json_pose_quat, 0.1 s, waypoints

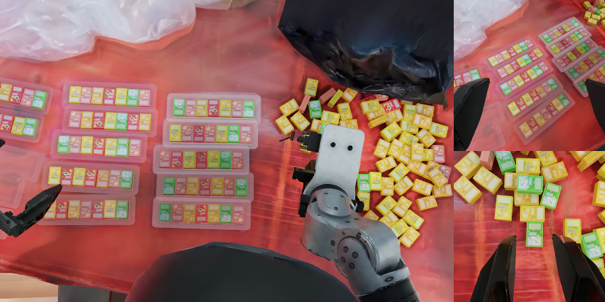R 283 -63 38, 58 2 -82, 6 -100 2, 28. L 152 276 180, 74 -32 -59, -36 -93 5, 82. Camera 103 27 799, 21 6 -98, 29 -96 0
{"right": {"position": [0.283, -0.063, 0.038], "rotation": [0.001, -0.953, -0.030, -0.302], "gripper": 0.028}, "left": {"position": [0.152, 0.276, 0.180], "rotation": [0.105, 0.880, -0.150, 0.439], "gripper": 0.082}}

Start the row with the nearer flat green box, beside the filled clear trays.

{"right": {"position": [0.291, -0.063, 0.031], "rotation": [-0.003, -0.958, -0.023, -0.286], "gripper": 0.026}}
